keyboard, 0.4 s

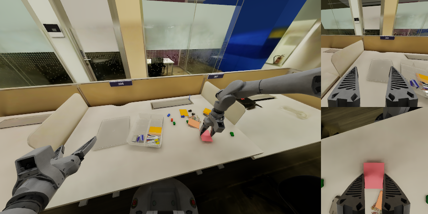R 353 600 416, 0 100 0, -100 0 9, 71. L -385 397 228, -33 39 86, 93 0 36, 119. Base. Camera 631, 0 62 78, 100 0 0

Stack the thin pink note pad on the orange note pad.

R> a4 r15 s4 k1 e1 x10 L> x1
